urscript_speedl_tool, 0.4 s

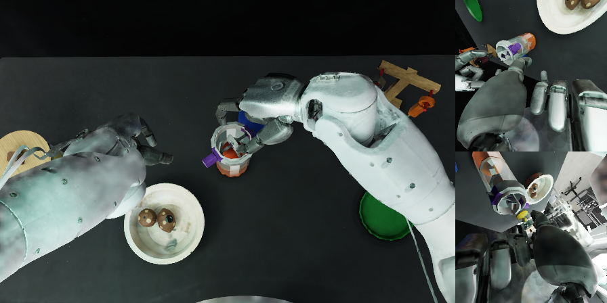R 15 730 216, -44 86 -26, 52 1 -85, 48, tips -58 -62 201, -54 -120 200, -26 -72 102, -8 -80 92, 10 -87 83. L -130 747 188, 38 92 -10, -64 34 69, 36, tips -47 75 194, -45 119 194, -23 77 100, -6 82 91, 13 89 80. Camera 951, 0 97 24, 100 0 0

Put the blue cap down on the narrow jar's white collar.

speedl(in_tool([0.000, 0.000, 0.000, 0.00, 0.00, 0.00]), a=5) # right
rq_move(121) # right
set_thumb([0.000, 0.000, 0.000]) # right
set_index([0.000, 0.000, 0.000]) # right
set_middle([0.000, 0.000, 0.000]) # right
set_ring([0.000, 0.000, 0.000]) # right
set_little([0.000, 0.000, 0.000]) # right
speedl(in_tool([0.007, 0.009, -0.010, 0.00, 0.00, 0.00]), a=5) # left
rq_move(155) # left
set_thumb([0.000, 0.000, 0.000]) # left
set_index([0.000, 0.000, 0.000]) # left
set_middle([0.000, 0.000, 0.000]) # left
set_ring([0.000, 0.000, 0.000]) # left
set_little([0.000, 0.000, 0.000]) # left
